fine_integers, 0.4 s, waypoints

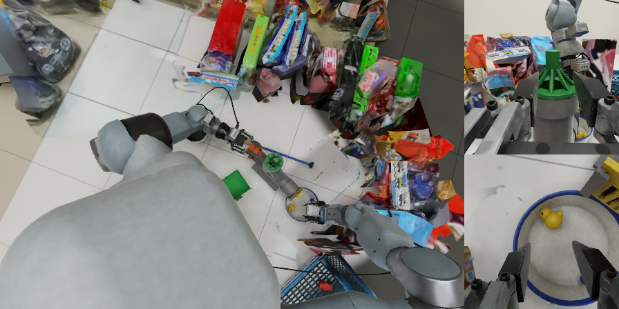R 348 -196 108, -29 18 -94, 60 80 -3, 41. L 285 107 287, 47 -87 12, -88 -48 0, 33. Camera 109 29 1191, 8 14 -99, 86 -51 0
34794,-19588,10849,-9001,-26530,-1169,4134,28521,10740,28720,14531,-8622,16378,3275

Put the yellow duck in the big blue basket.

34165,-17818,5627,-5974,-26642,-1242,4146,28550,10721,28729,14542,-8622,16375,3358
